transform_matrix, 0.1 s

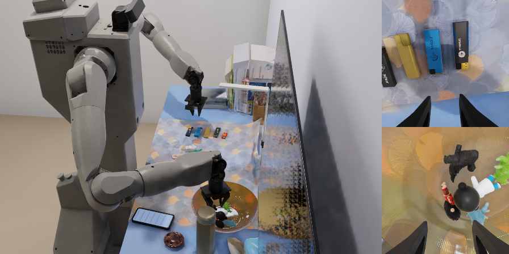R 483 -319 88, 2 -7 -100, 87 49 -2, 49. L 355 329 103, 2 -2 -100, -97 26 -2, 30. Camera 497 -1544 1304, -7 82 -56, 100 9 0
right matrix: -0.486 0.874 0.022 0.483 0.871 0.486 -0.075 -0.319 -0.076 -0.018 -0.997 0.088; gripper: 0.049
left matrix: -0.257 -0.966 0.016 0.355 -0.966 0.257 -0.018 0.329 0.014 -0.020 -1.000 0.103; gripper: 0.030

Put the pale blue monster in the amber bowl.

right matrix: -0.509 0.861 0.016 0.471 0.860 0.509 -0.039 -0.248 -0.041 -0.006 -0.999 0.108; gripper: 0.069
left matrix: -0.251 -0.968 0.002 0.310 -0.968 0.251 -0.001 0.348 0.001 -0.002 -1.000 0.102; gripper: 0.032
